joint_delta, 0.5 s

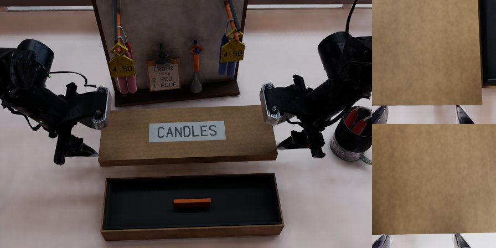R joints 5 121 106 -68 -31 -85, 425 -172 95, 1 51 -86, 100 4 4, 55. L joints -4 118 97 -63 31 81, 409 193 90, 5 -52 -85, -100 -5 -3, 57. Camera 4 -1 721, 58 2 -82, 2 -100 -1

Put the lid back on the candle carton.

R524300266609525517501 L491312254638518491499
